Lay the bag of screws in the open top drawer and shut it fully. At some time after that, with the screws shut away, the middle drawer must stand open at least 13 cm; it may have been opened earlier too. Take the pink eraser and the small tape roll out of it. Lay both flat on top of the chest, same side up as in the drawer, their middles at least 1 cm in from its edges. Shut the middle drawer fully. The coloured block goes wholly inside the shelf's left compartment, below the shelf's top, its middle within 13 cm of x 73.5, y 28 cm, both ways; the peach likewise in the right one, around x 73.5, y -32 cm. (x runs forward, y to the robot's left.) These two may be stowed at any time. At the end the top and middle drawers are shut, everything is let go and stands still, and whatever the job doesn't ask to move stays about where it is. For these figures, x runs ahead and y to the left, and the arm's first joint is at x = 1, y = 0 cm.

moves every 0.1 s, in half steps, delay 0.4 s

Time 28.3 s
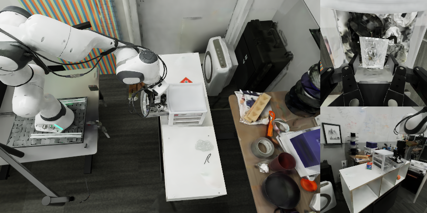C563 R488743378499600500505500400056e382621369

R499494501
R499496501
hold
hold
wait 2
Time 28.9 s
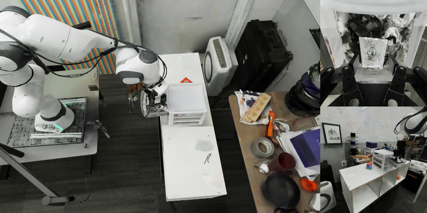C563 R488742377500600500505500400056e382621369

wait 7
R494482500
R494462500
R476438499499500499519
R460420498498500496519
R422432495500500492516
R387454492500500489507
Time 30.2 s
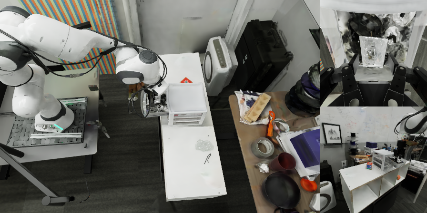C563 R487742378500600500505500400056e381621369

R367484489500500486500
R365504488500500483500
R401538491498500482500
R435566490497500480500
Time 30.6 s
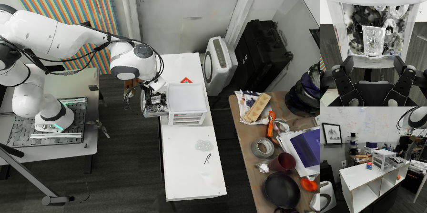C563 R482733377501600501505501400075e373618368

R471590492497500480500
R498606493497500483500
R525588494495500485500
R549568494495500487500
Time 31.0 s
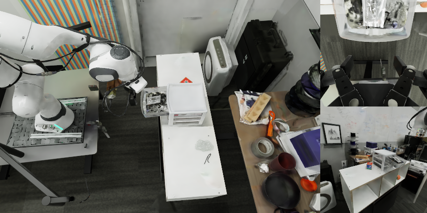C563 R465734377505600502505502400075e356616366

R569538497495500487500
R583518499495500487500
R596502500495500487500
R606494501497500486500
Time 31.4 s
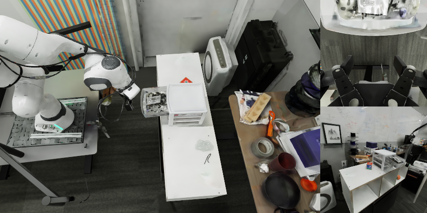C563 R462747376511599503505502400075e358616366

R619490502497500486500
R627490502497500486500
R629494504497500477500
R629494504498500468500
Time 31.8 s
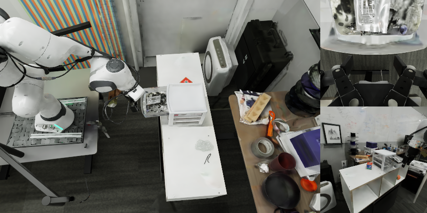C563 R470750377516599503505502400075e366617367

R620498504499500458500
R612498504499500449500
R595498505499500452500
R578498505500502456500
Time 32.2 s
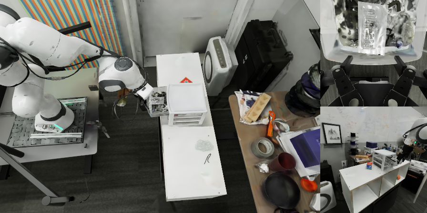C563 R483747377523597503505502400075e374618368

R561500511502500472500
R551498516502500480500
R549496519503500489500
R553492517503500491500
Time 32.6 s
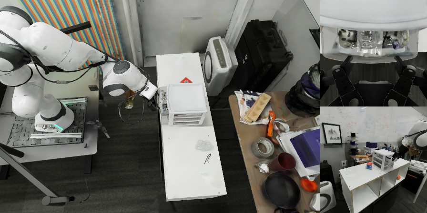C563 R498746376543590502505499400075e381621368

R546494516501500493500
R539496515503500494500
R529500513
R523500514
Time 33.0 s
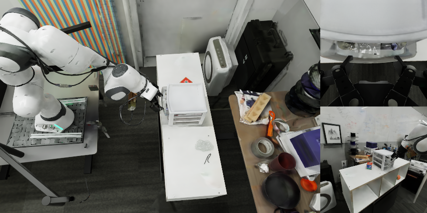C563 R502747376550586502505499400075e385622369

R522500512
R520500511
R517500511
R514502508
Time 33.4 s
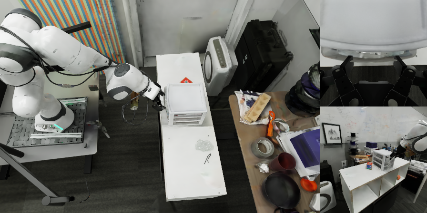C563 R505746376551586502505500400075e387623369

R509502505
R504500501
R503498500
R503496500
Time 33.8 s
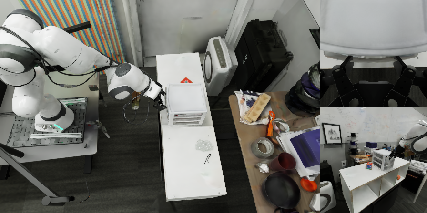C563 R507746378552586503505500400075e388623369

R501496499
R501496499
R501496499
R501496499
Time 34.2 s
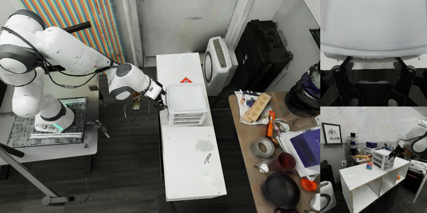C563 R508746378552585503505501400075e389624369

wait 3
R483502498
R467506497
R456528494
R445548492
R446576496
R458596501
R480592503
R500582503
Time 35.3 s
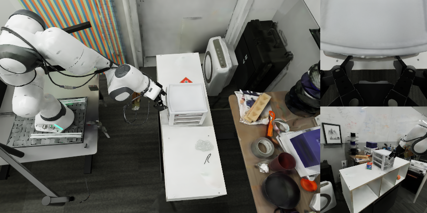C563 R507747377554584503506500400075e389624369

R517558502
R531538502
R525522499
R514514500
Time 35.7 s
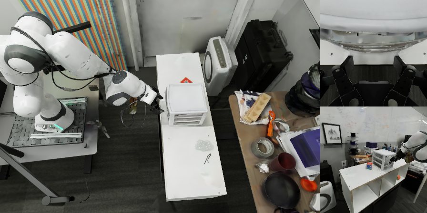C563 R503757377553584504506500400075e394627370

R500512500
R493510499
R489510500500502503460
R489510500500500503460
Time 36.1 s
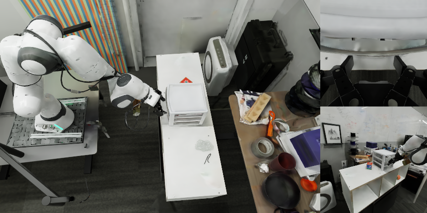C563 R507762377554584503506500400075e400631372

R490508499500500503460
R490506499500500503460
R493502499500500503460
R492502500499500501460
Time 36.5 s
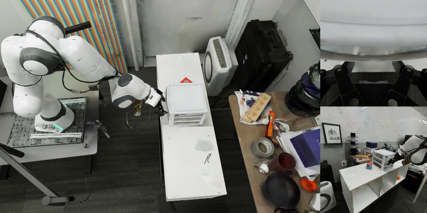C563 R508763377554584503506500400067e401632372

R492502500499500501460
R492502500499500501460
R492502500
R492502500
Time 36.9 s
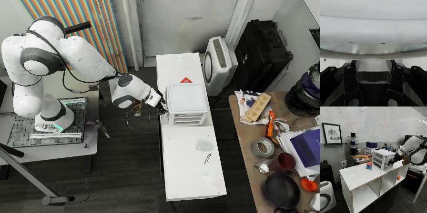C563 R507763377553584503506500400050e401632372

R492502500
R493502499
R494502500
hold
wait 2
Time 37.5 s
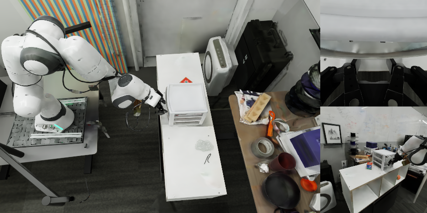C563 R507763377553585503506500400050e401632372

hold
R484500499
R469500498
R445500497
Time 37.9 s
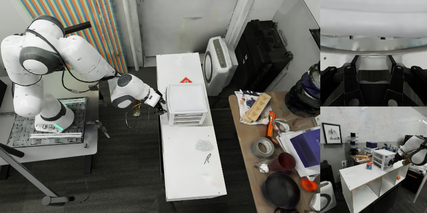C563 R506763377553585503506500400050e401631372

R425500495
R406500494
R394500493
R385500493
R381500492
R384498492
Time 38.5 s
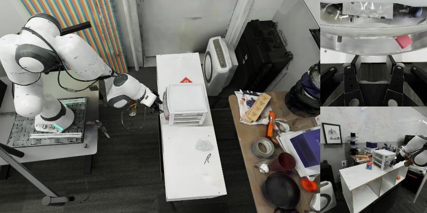C563 R500763377552585503505500400050e398629373

R391498493
R411498492
R429498493
R456498494
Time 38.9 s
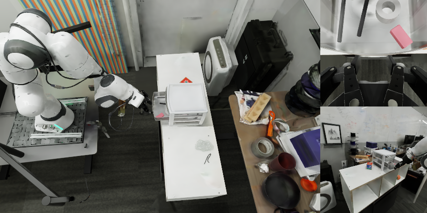C563 R485763376553585503505500400050e391625374

R479496496
R494496497
R503496497
R506496497
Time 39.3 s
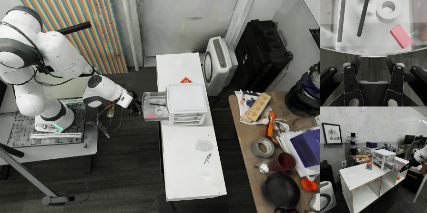C563 R472764376552585503505500400050e386623373

R506496497
R506496497
R506496497
R506496497
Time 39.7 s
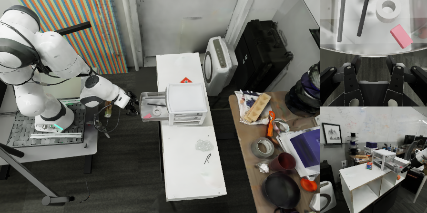C563 R470764375552586503506500400050e384622372

R506496497
R504498498
R504498498
R504498498
R504498498
R504498498
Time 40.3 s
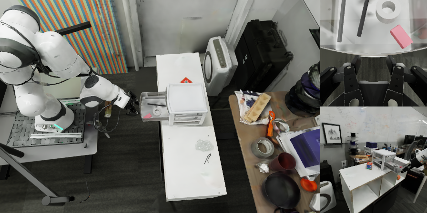C563 R470763375552585503506500400050e384622372

R504498498500500500516
R504498498500500500516
R504498498500500500516
R504498498501500499509
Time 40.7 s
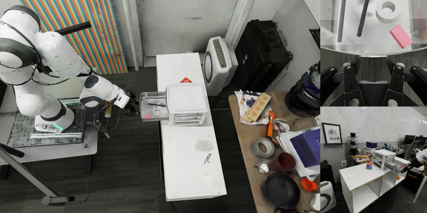C563 R470763375553585503506500400050e385622372

R504498498
R503498500
hold
R503500506
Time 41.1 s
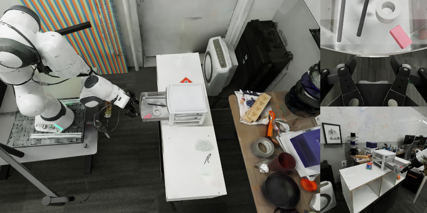C563 R470763375553585503506499400066e385622372

R502500507
R503500506
R502500504
R483498503502502504500
